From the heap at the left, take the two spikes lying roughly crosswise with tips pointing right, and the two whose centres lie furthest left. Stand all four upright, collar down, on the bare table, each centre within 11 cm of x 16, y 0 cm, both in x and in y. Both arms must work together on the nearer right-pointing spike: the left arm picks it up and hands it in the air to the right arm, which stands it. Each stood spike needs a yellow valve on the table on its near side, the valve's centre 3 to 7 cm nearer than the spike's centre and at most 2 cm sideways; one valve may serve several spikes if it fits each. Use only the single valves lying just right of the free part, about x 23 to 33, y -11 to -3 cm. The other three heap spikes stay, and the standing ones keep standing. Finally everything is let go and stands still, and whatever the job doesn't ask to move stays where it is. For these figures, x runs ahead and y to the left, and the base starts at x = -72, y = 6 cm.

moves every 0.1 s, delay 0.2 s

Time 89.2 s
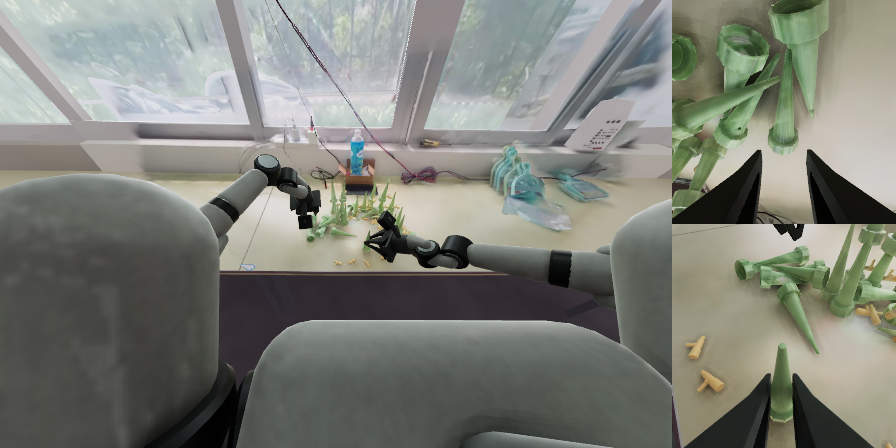C545 R526621350424545546551497586015e611551273 L479620381509596528401510496032e435562295

R499502499500500500512 L502501500
R500503499 L502500501
R500502499
R499502499
R500502499
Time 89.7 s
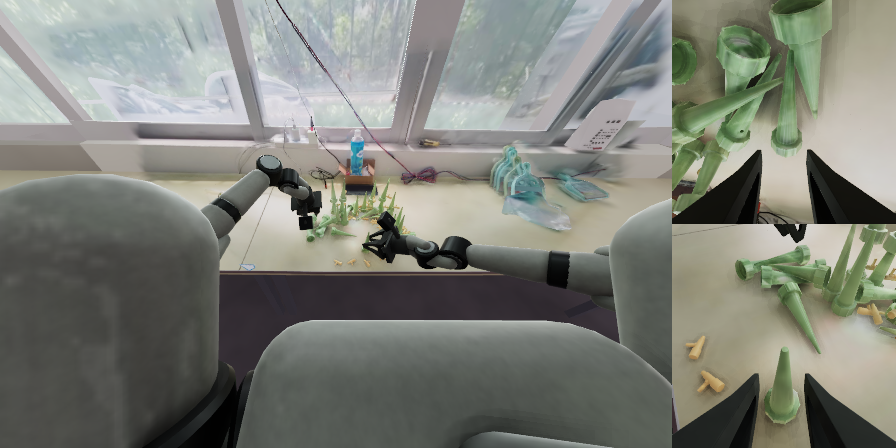C545 R525621350424545546551498586032e611551273 L479620381509596528401510497032e436563295

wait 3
R510493494 L501507500
R519485489 L501514501500501500500
R526478489500498501500 L501517500
R527473494500496502500 L501515500
R522477496500497502500 L500511500499501500500
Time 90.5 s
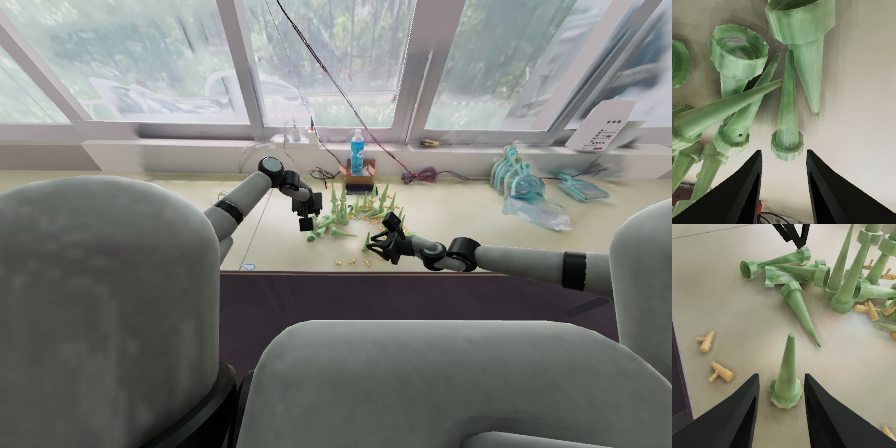C545 R531617346423545545550498587032e614546270 L480624381509595529401510498032e437564295

R522477499501497502508 L499509500
R525475500501496503508 L498509500
R524478502501497502505 L499508500
R525480503501497501500 L499507499
R527480501500497502500 L499506500
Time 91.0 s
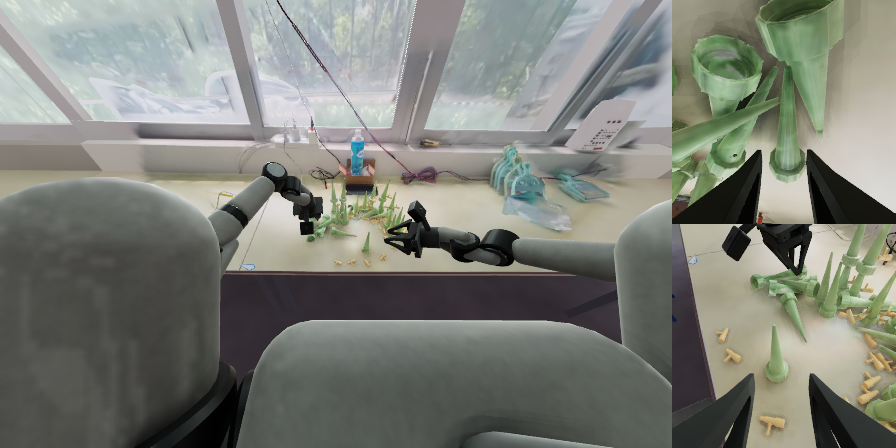C545 R542606345419541541545499589039e617535263 L480627381510595528401510500032e439566296

R526481503501498502500 L499506500
R530483504501497502500 L499506500
R530485501501496502500 L499505499
R529487502501498501500 L499505500
R515493500 L499504500500499500495
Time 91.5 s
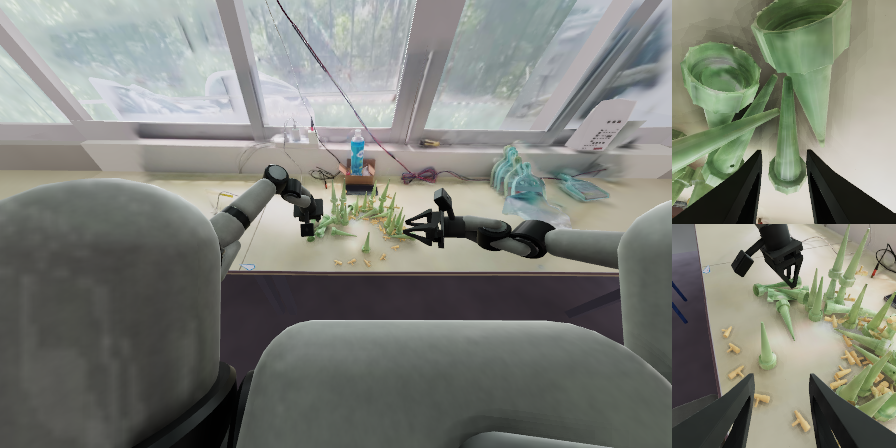C545 R555597346415537537539500592039e618528259 L480629381510595528401510500032e439567296

R503496500 L499503500500499500495
R499497500 L498502500500499500492
R498497500 L498501500500499500492
R499497500 L498501500500499500492
R499497500 L499501501500499500492
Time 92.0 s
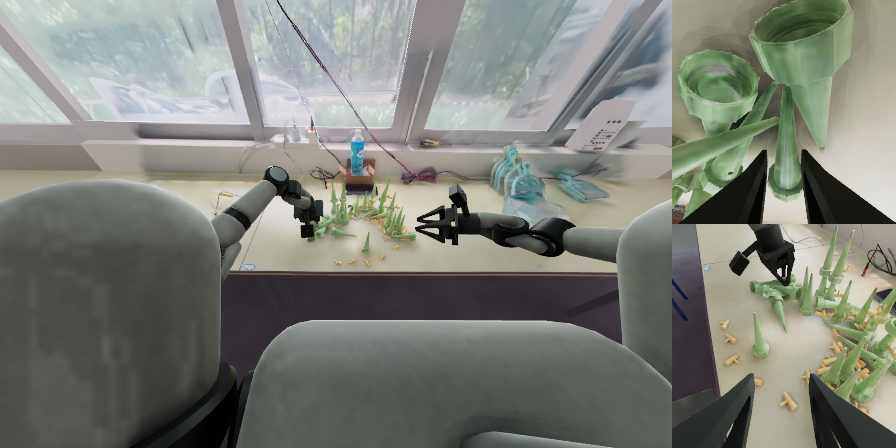C545 R559597346415538537540500592039e618526258 L480630381510596528401510500020e439567296

R499497500 L500501501500500500492
L500501500500500500493
L499500500500500500495
L500500500500500500506
L499494500
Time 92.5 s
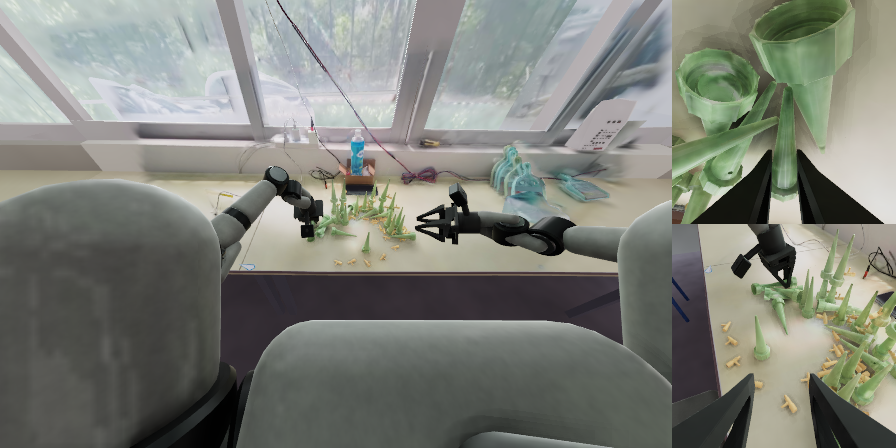C545 R559596346415537536539500592039e618526258 L480630381510596528401510499017e439567296

L499487499
L498483500
L498482501
L498486500
L498490499
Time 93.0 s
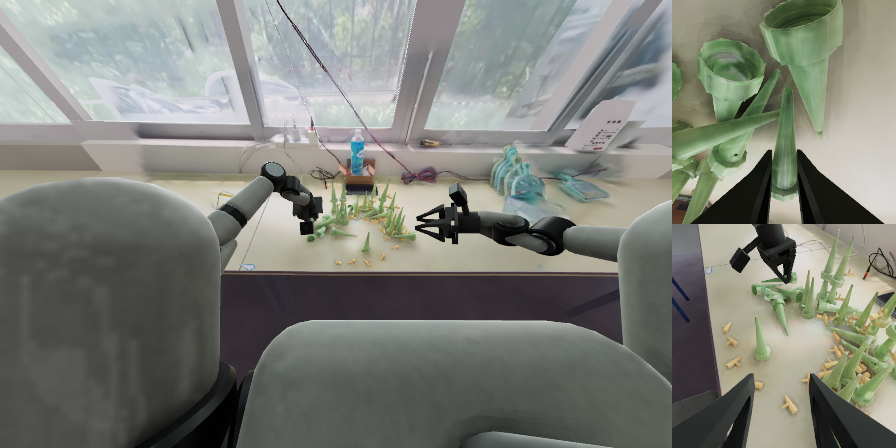C545 R559595346414537536539500592039e618526258 L480625381511595528401512499017e438565295

L499492499
L500493499
L500492500
L499492500
L499493500
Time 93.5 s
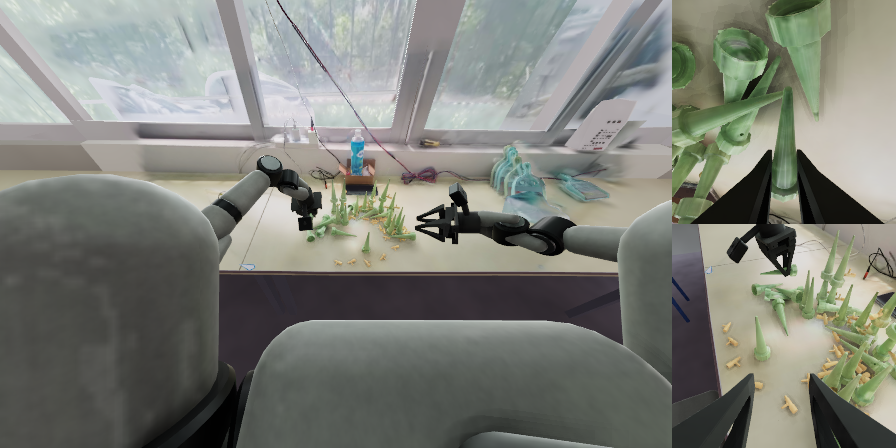C545 R559595346414537536539500592039e618526258 L479621381511596528401511499017e436563296

L500497499
L500499499
hold
hold
hold
